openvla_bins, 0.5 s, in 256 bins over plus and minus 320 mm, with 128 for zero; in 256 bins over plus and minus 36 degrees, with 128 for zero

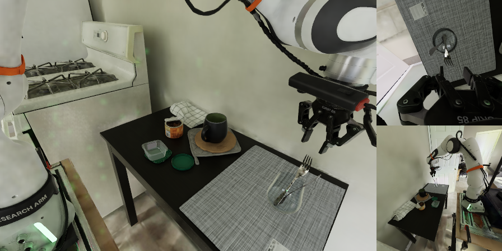R 321 47 470, -1 84 54, -39 -50 77, 46. Camera 497, 1 -86 -52

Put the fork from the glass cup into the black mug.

128 129 128 128 128 127 133
